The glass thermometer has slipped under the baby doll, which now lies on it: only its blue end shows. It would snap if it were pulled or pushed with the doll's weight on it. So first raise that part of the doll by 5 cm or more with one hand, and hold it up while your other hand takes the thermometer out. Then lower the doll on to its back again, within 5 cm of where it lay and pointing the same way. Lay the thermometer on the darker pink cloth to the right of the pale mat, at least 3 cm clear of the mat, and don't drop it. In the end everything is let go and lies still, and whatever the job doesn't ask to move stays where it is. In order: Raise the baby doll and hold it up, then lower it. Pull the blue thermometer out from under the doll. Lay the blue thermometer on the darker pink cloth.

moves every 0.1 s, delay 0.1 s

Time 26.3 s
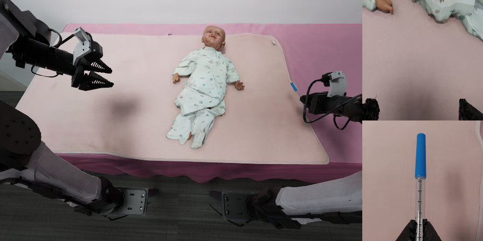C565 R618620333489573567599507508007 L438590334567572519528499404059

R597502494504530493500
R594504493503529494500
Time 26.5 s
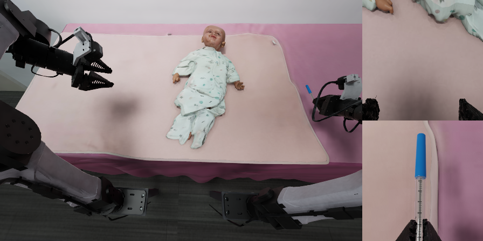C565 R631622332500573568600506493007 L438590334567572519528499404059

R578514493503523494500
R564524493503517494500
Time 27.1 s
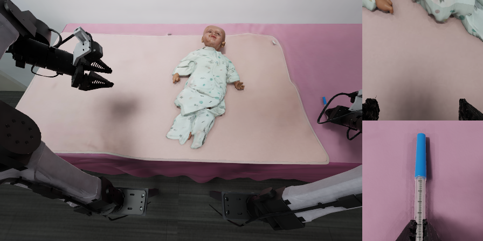C565 R650637329513574566596506474007 L438590334567572519528499404059

R519501499503503493500
R516500497502503494500
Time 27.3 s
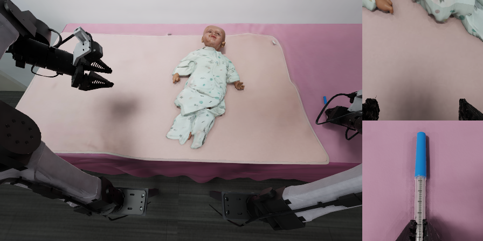C565 R651638330515573567597504474007 L438590334567572519528499404059

R514499495501503495500
R513499495501503496500
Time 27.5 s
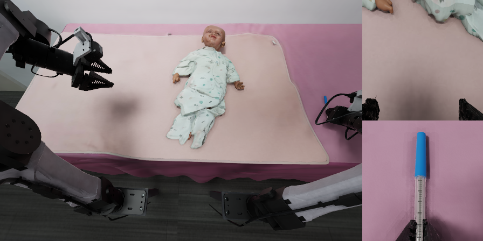C565 R652638330515572567597504474007 L438590334567572519528499404059

R512499495501503496500
R512499495501503496500
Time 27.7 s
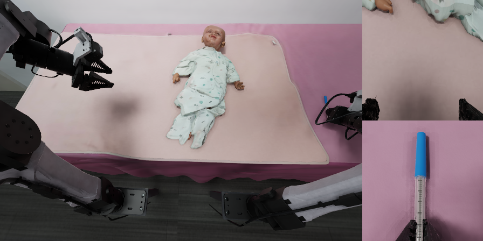C565 R652638330516572567596503474007 L438591334567572519528499404059

R510500495501502497500
R506501496
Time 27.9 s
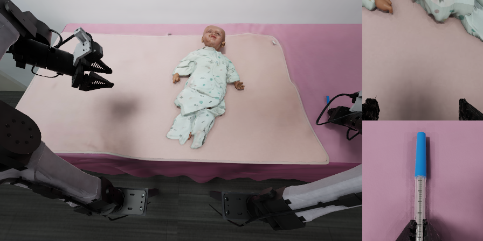C565 R655637330518571568596501472007 L438591334567572519528499404059

R501502498
R499502500
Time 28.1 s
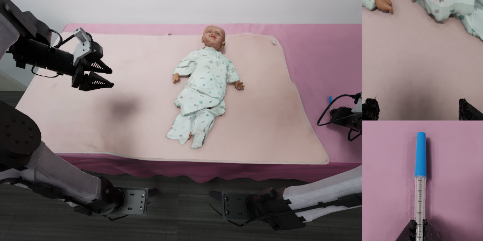C565 R656637329519571568596501472007 L438591334567572519528499404059

R498502500
R497502500
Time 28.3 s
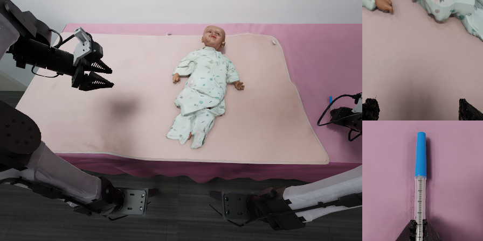C565 R656637329519571568596501472007 L438591334567572519528499404059

R497502500
R498501500
hold
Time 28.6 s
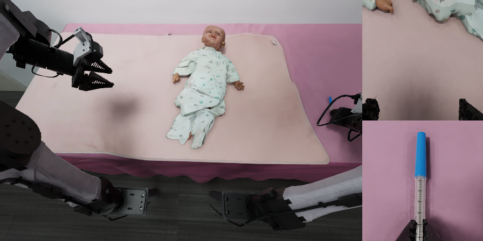C565 R655638329519571568596501472007 L438591334567572519528499404059

hold
hold
R499500500500500500523
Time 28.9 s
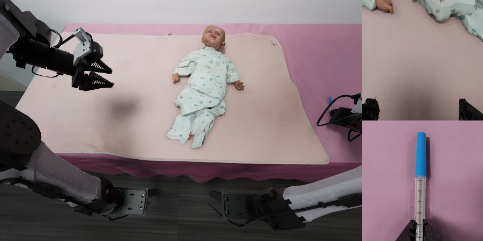C565 R655638329519571568596501472007 L438591334567572519528499404059

R499500501500500500523
R499500501500500500514
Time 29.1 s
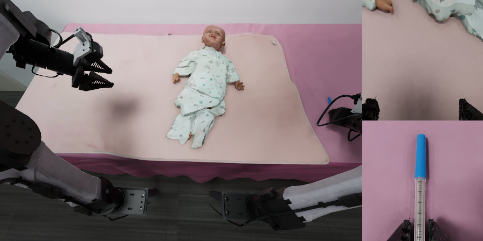C565 R655638329519571568596501472029 L438591334567572519528499404059

hold
hold
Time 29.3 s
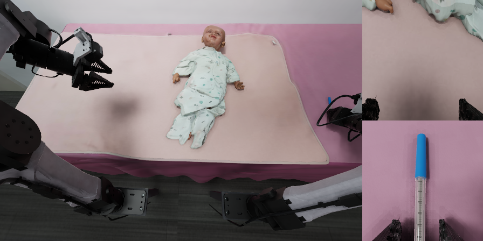C565 R655638329519571568596501472029 L438591334567572519528499404059

hold
R500493500
R500486499
R499466496500500500512
R498447493500500500512
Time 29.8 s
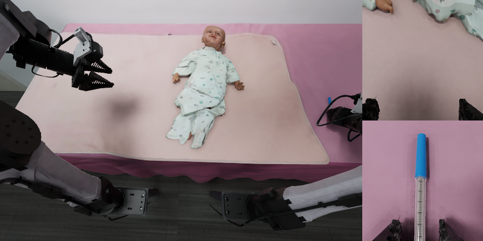C565 R655638329518571567596502472034 L438591334567572519528499404059

R497427489500500499520
R500412485502500497514
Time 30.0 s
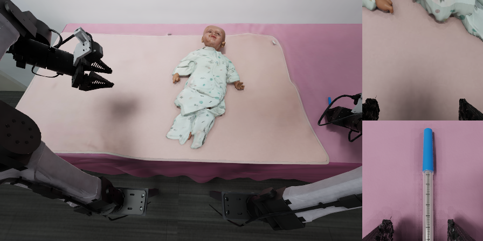C565 R653633327516573566596504472047 L438591334567572519528499404059

R502420486502500496512
R499439487501499497506
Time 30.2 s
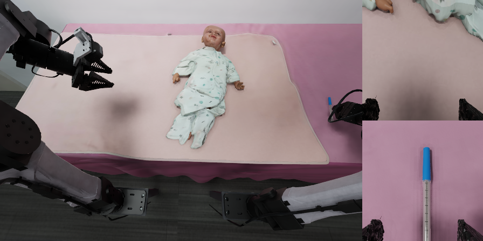C565 R654621325520572567596501470056 L438591334567572519528499404059

R496463492
R494477495
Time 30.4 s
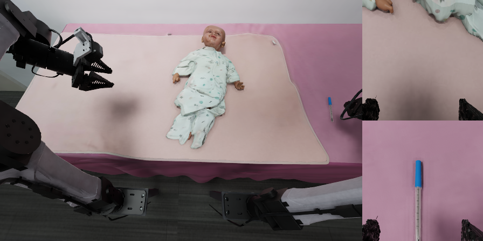C565 R654617324520572567596501470059 L438591334567572519528499404059

R497478497
R500475499502499498500
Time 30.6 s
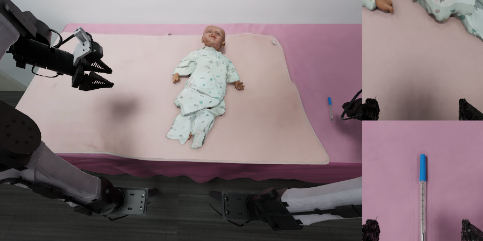C565 R653618323518573566596503471059 L438591334567572519528499404059

R501474500503499497500
R502474500503499497500
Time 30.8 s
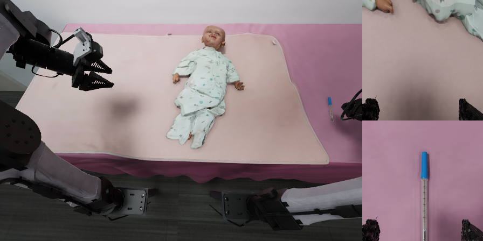C565 R653618323517574565596503471059 L438591334567572519528499404059

R502474501503499497500
R502478502503499497500
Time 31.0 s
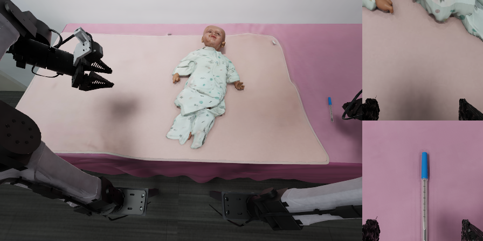C565 R653615323519573566596502471059 L438591334567572519528499404059

R500487502503499498500
R498498501
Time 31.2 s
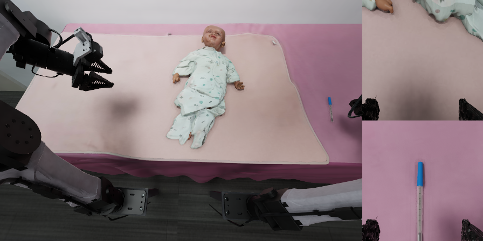C565 R654610323520571567596500471059 L438591334567572519528499404059

R498504500
R498505500
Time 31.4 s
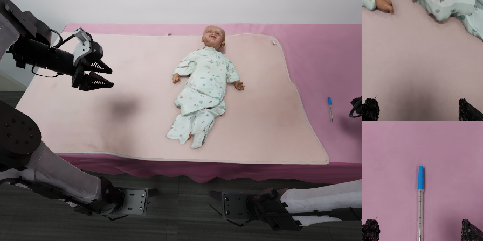C565 R654610323520571568596500472059 L438591334567572519528499404059

R498506500
R499506499
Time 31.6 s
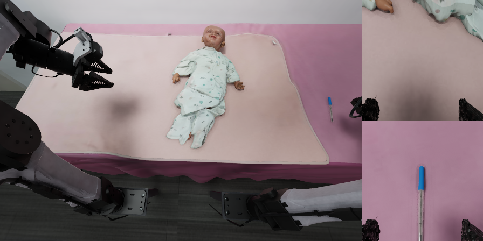C565 R654610323520570568596500472059 L438591334567572519528499404059

R499506499
R499506499
R499506499
R500505500
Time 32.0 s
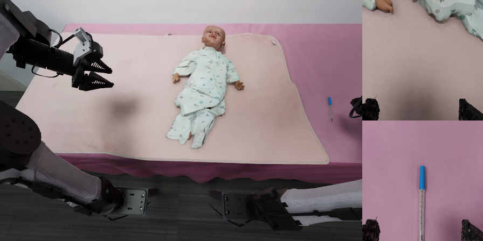C565 R653611323519571568596501472059 L438591334567572519528499404059

R501502500
hold
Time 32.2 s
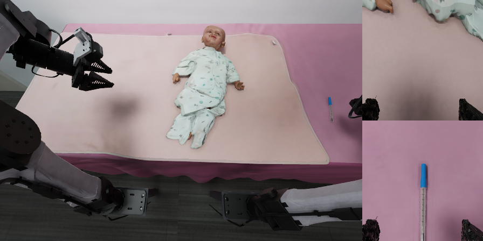C565 R653611323519571568596501472059 L438591334567572519528499404059

hold
hold
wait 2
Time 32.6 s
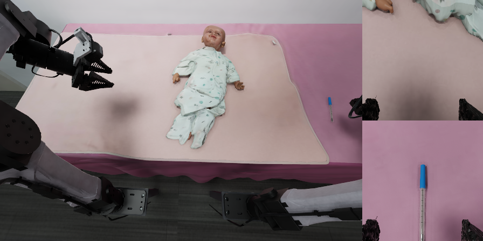C565 R653611323519571568596501472059 L438591334567572519528499404059

R500502500
R500502500
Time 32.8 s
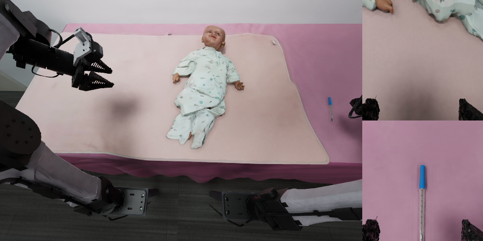C565 R653611323520571568596501472059 L438591334567572519528499404059

R500502500
hold
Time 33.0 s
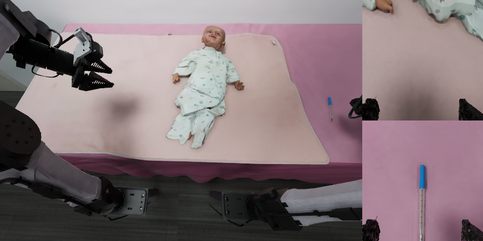C565 R653611323520571568596501472059 L438591334567572519528499404059

hold
hold
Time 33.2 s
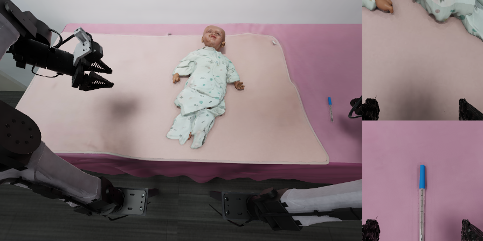C565 R653611323520571568596501472059 L438591334567572519528499404059

hold
hold
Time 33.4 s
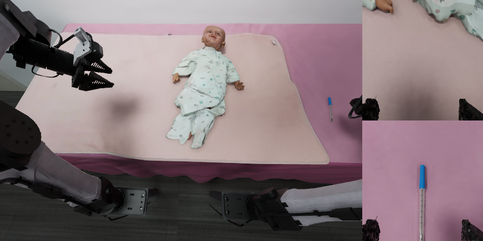C565 R653611323520571568596501472059 L438591334567572519528499404059

hold
hold
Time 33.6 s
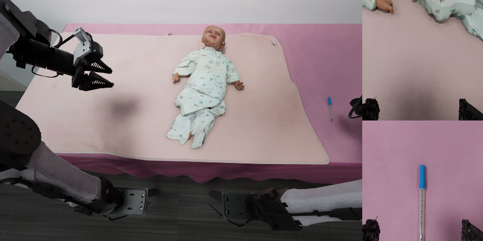C565 R653611323520571568596501472059 L438591334567572519528499404059

hold
hold
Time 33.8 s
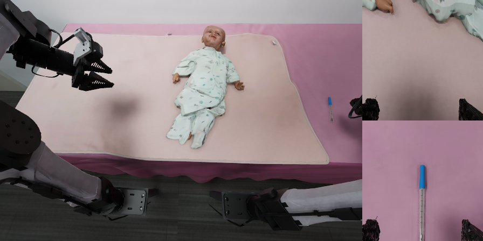C565 R653611323520571568596501472059 L438591334567572519528499404059

done
